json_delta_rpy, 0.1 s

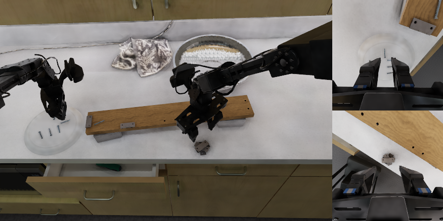R 385 -136 87, 1 1 -100, 50 -87 0, 62. L 548 304 60, -1 0 -100, -97 -24 1, 27. Camera -6 -18 715, 61 -3 -79, -13 -99 -6

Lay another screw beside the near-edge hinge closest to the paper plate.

{"right": {"position": {"x": 0.0, "y": 0.0, "z": -6.8}, "rotation": {"roll": -0.3, "pitch": 0.0, "yaw": -0.1}, "grip": 0.97}, "left": {"position": {"x": 0.6, "y": -0.4, "z": -4.5}, "grip": 0.43}}
